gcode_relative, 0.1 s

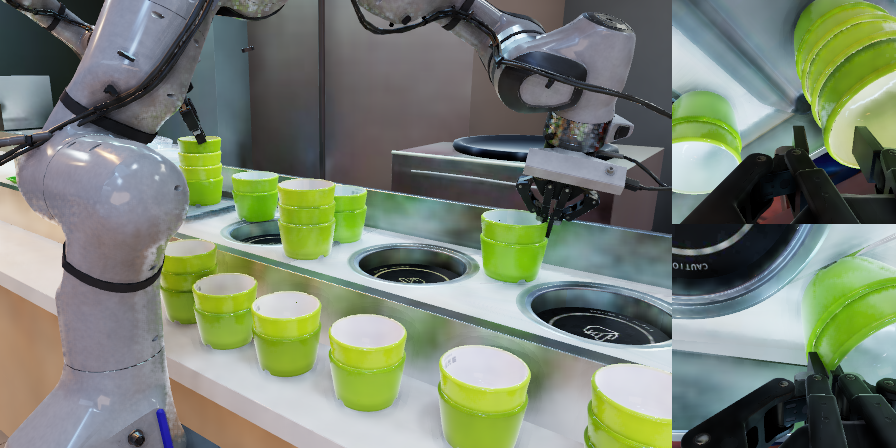R 623 -638 89, 28 24 -93, -29 94 16, 6. L 591 218 183, 38 -11 -92, 60 78 15, 40. Camera -308 -920 345, 76 60 -27, 62 -79 0

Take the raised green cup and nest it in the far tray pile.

T1 G91 G1 X-0.2 Y0.0 Z8.9 A-0.1 B0.5 C0.1 S0.3
T2 G91 G1 X-2.8 Y-5.8 Z5.6 A0.1 B0.0 C-0.9 S40.2
